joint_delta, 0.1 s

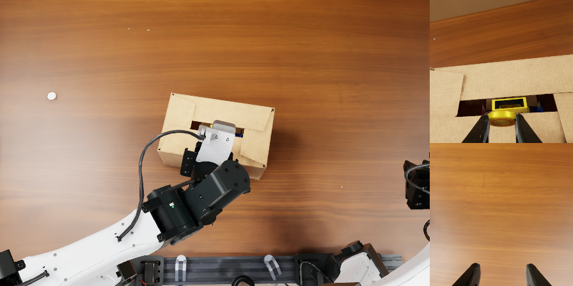R joints -63 52 44 -53 -44 -52, 199 -374 191, 77 2 -64, 2 -100 -1, 35. L joints -59 69 42 -14 -43 -24, 261 33 191, 86 -14 -49, -21 -97 -10, 21. Camera 29 37 896, 30 -1 -95, -1 -100 0

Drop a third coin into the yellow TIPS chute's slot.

R500500500500500500501 L495506459584485462495
